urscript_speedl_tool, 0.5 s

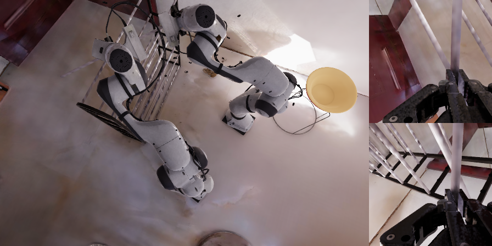R -53 771 713, -37 71 60, -36 -71 61, 11. L -321 763 544, -36 71 61, 36 71 -61, 11. Camera 1468, 0 97 25, 100 0 0

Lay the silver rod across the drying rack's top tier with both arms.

speedl(in_tool([0.000, -0.006, 0.004, 0.00, 0.00, 0.00]), a=5) # right
rq_move(255) # right
speedl(in_tool([-0.001, 0.008, 0.007, -0.01, -0.01, 0.00]), a=5) # left
rq_move(255) # left
